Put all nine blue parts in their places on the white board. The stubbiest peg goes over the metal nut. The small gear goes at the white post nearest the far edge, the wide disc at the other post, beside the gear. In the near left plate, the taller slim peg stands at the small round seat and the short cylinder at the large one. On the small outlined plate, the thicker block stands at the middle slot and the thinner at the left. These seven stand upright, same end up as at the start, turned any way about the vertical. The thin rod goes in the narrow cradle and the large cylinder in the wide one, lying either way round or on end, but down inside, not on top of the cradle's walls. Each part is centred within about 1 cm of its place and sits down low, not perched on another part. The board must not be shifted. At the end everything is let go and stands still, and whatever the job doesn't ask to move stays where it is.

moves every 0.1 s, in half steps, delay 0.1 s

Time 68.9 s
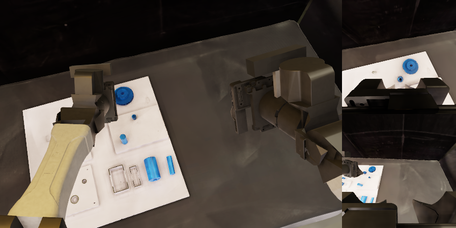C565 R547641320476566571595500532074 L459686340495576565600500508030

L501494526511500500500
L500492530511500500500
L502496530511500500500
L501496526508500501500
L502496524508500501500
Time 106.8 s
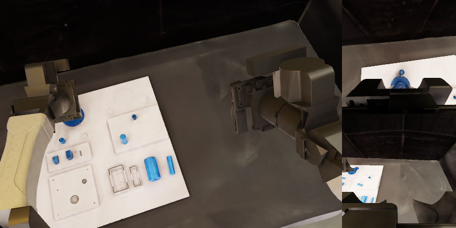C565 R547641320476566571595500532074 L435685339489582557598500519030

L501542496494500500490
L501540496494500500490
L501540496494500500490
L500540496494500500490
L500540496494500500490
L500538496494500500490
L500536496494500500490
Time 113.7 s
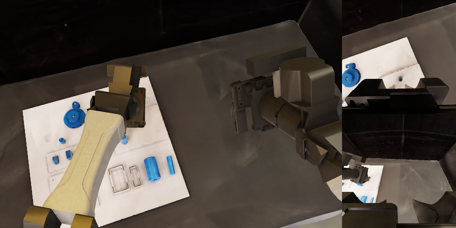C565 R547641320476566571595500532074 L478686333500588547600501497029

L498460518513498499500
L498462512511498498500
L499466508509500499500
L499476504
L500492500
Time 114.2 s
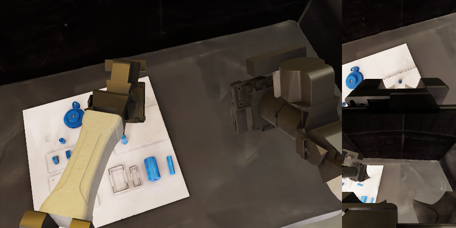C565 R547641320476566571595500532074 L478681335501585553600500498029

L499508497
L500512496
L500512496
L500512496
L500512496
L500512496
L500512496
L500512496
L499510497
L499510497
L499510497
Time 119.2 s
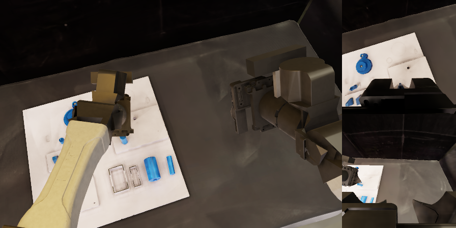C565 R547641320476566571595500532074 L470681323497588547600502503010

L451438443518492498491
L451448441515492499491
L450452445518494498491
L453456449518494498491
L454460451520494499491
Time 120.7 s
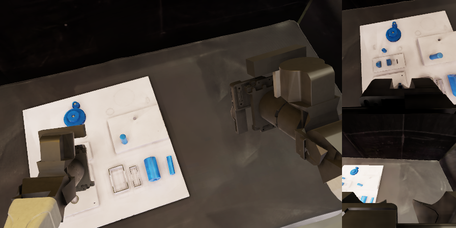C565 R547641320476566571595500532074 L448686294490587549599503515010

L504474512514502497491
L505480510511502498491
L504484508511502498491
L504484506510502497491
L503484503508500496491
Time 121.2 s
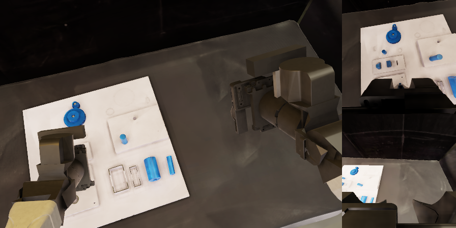C565 R547641320476566571595500532074 L448687295490585552599503515010

L504484501506500496491
L504484500
L504484500
L505484498
L505484498
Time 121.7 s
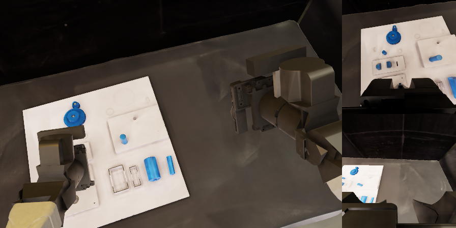C565 R547641320476566571595500532074 L448687296490584553599502515010

L504484500
L504484500
L502486501
L499490502
L499494502
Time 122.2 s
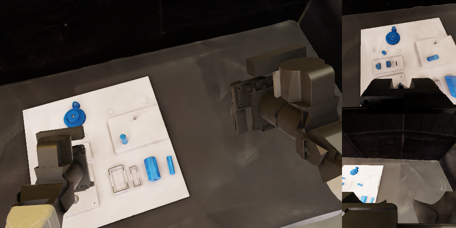C565 R547641320476566571595500532074 L448685295492583554599500515010

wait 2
L499498504
L499496504
L499496504
L499498504
L499496504
L500496504
L500496504
L500496504
L500498504
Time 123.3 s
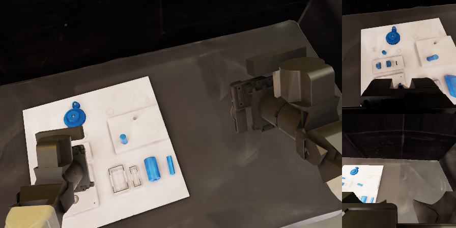C565 R547641320476566571595500532074 L448685295492584554599500515010

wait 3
L498504495
L497506490
L496508488
L495510483
L496512482
L497512484
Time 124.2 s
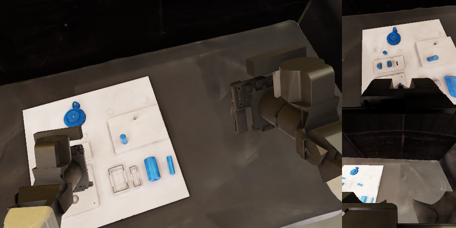C565 R547641320476566571595500532074 L448685295491583555599500516010

L498512489
L499510491
L499510491
L499510491
L499508491
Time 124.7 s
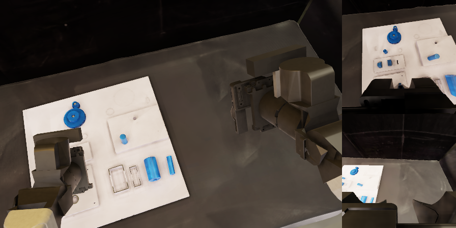C565 R547641320476566571595500532074 L448685294491583555599500516010

L498506493
L499502497
hold
hold
hold
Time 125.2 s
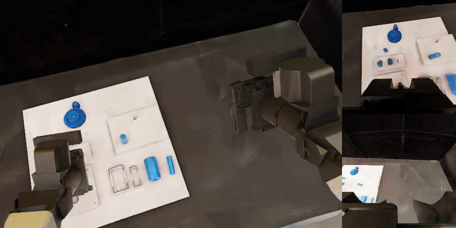C565 R547641320476566571595500532074 L447686293491583555599500516010

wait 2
L501508498496500500491
L501514496494500500491
L500516496493500502491
L500522494491500501491
L500528494489500500491
L501532492489500500491
L501534492487500500491
L501534492487500500491
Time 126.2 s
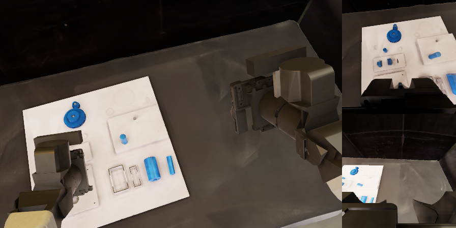C565 R547641320476566571595500532074 L447686293491584554599500515010

L501530492489500500491
L500526494489500500491
L500524494491500501491
L500524494491500501491
L500524494491500501491
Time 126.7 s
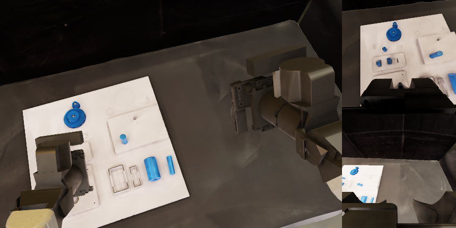C565 R547641320476566571595500532074 L448688293491584553599500515010

L500520494492500499491
L502512494494500500491
L502512494494500500491
L500500500500500500491
L500500500
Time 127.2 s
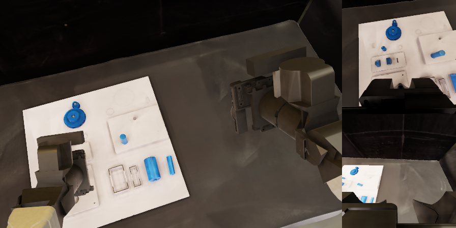C565 R547641320476566571595500532074 L448689293492585552599501515010

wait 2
L500500500500500500514
L500500500500500500513
L500500500500500500513
hold
L500494500
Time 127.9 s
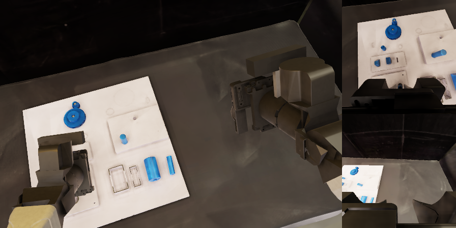C565 R547641320476566571595500532074 L448690293492585551599501515022

L500494500
L500496500
L500496500
L500496500
L500496500
L499496502
L499494502
L499494502
L499494502
L499494502
L499496502
L499496502
L499496502
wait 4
L500480500
L501458503
L516428519496504500500
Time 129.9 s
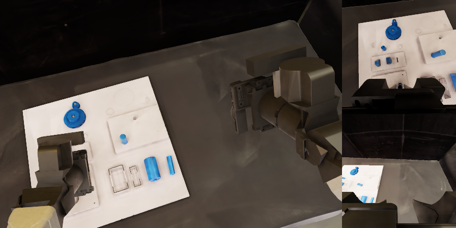C565 R547641320476566571595500532074 L448689292492585551599501515022

L530402541492506499500
L547410558490508498509
L559448554484510498509
L560498535470508500505
L541530504466502500500
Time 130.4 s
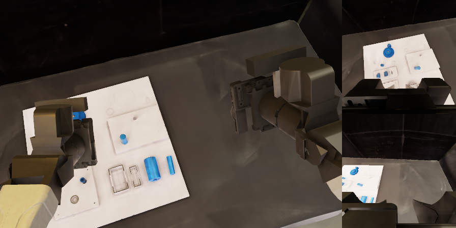C565 R547641320476566571595500532074 L455668305495583556600500508032

L540530513468502499500
L542520524472502500500
L553512547477502500500
L546514536483502500500
L541528522481502499500
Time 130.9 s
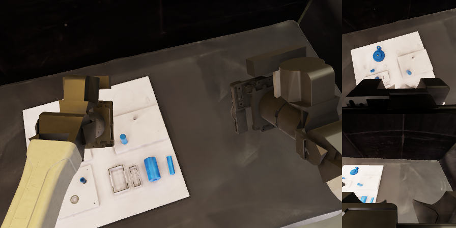C565 R547641320476566571595500532074 L464668314498589546600500503030

L529536513478500501500
L528538521480500501500
L529538519481500499500
L526536510483500500500
L518538502485500501500
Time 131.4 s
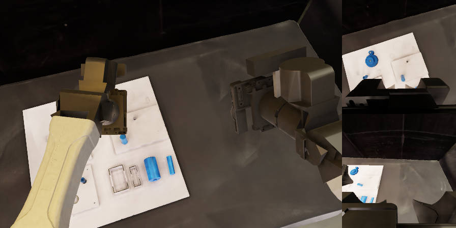C565 R547641320476566571595500532074 L470670320500591541600500500030

L511540498487500500500
L508544496487498500500
L509544499489498500500
L510548502490500498500
L510548502492500499500
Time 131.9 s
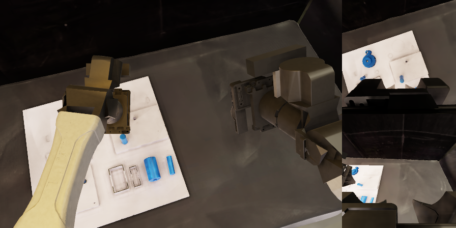C565 R547641320476566571595500532074 L471672320499592538600501499030

L510544502492500499500
L510542502492500499500
L509538503492500499500
L512538502492500499500
L511536504494500500500
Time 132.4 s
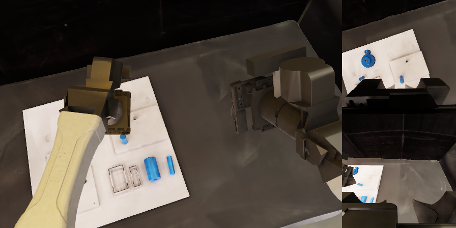C565 R547641320476566571595500532074 L471674320499593537600501499030

L511532504494500498500
L509524503
L507512505
L502500505
L502494505
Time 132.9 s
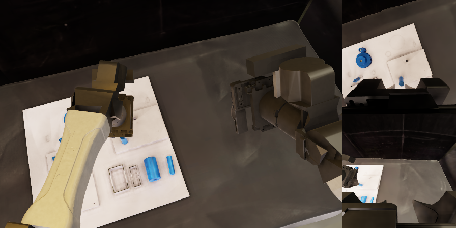C565 R547641320476566571595500532074 L471679319499594533600501499030

L502494505
L500494504
L501494503
L500496500
hold
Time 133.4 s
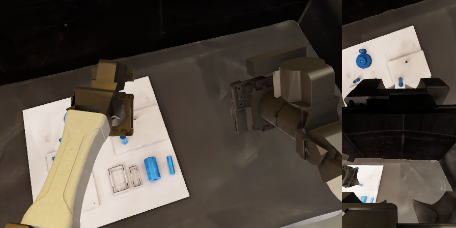C565 R547641320476566571595500532074 L472678320500594535600501500030

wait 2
L500512496
L500520496
L500528494
L500518494
L501512498
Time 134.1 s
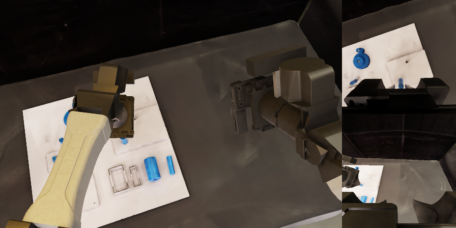C565 R547641320476566571595500532074 L472681320500594534600501500030

L503510499
L503514497
L502512494
L501506496
L501506498
